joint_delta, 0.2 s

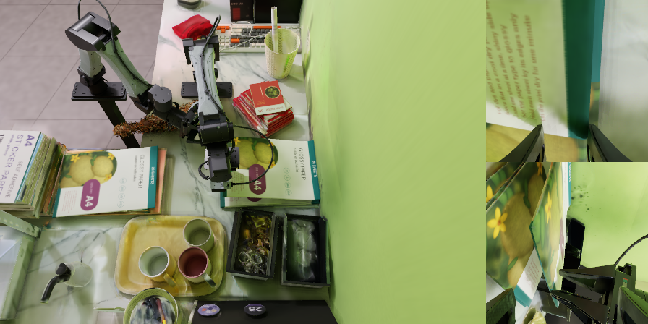R joints 57 115 49 54 -6 -97, 269 237 105, 44 87 -21, 0 23 97, 71. L joints 10 119 100 -73 -8 9, 383 298 87, -5 13 -99, 0 -99 -13, 31. Camera 828 345 1014, -45 0 -89, 0 100 0

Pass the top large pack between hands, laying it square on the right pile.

R515558522550519510501 L500500500500500500499
